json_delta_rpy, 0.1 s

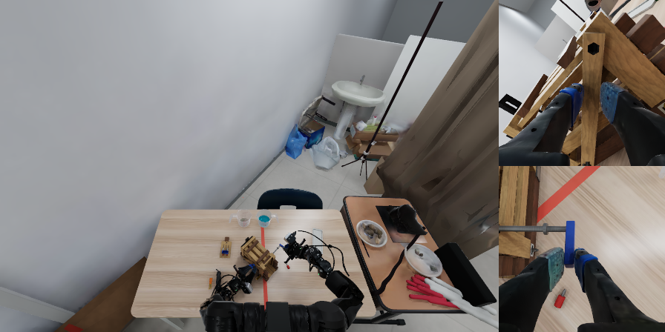R 376 -106 121, 47 51 -72, 73 -68 0, 8. L 285 53 86, 66 -75 9, -43 -47 -77, 15. Camera -109 75 1221, 70 2 -71, 3 -100 1

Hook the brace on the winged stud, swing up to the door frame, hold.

{"right": {"position": {"x": -2.5, "y": 1.8, "z": 0.2}, "grip": 0.00}, "left": {"grip": 0.00}}
